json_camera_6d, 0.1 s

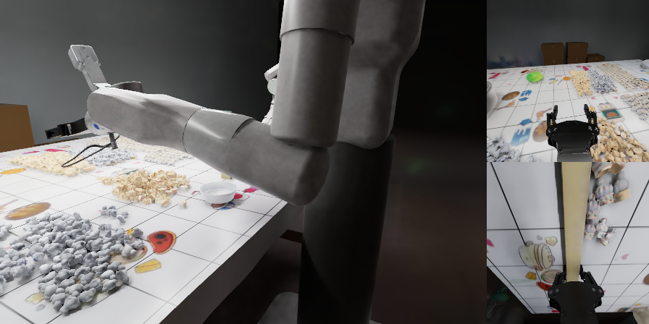R 161 -68 1250, 10 91 41, -88 -12 47, 32. L -399 -70 689, -78 9 62, 59 -23 78, 70. Camera 278, 0 -97 -26
{"right": {"position": [0.161, -0.068, 1.250], "rotation": [-0.471, 0.405, -0.784, -0.877, -0.119, 0.466], "gripper": 0.032}, "left": {"position": [-0.399, -0.070, 0.689], "rotation": [-0.214, -0.969, -0.121, 0.589, -0.227, 0.775], "gripper": 0.070}}

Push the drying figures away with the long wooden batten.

{"right": {"position": [0.131, -0.074, 1.265], "rotation": [-0.469, 0.405, -0.785, -0.879, -0.124, 0.461], "gripper": 0.000}, "left": {"position": [-0.399, -0.070, 0.689], "rotation": [-0.214, -0.969, -0.121, 0.589, -0.227, 0.775], "gripper": 0.070}}
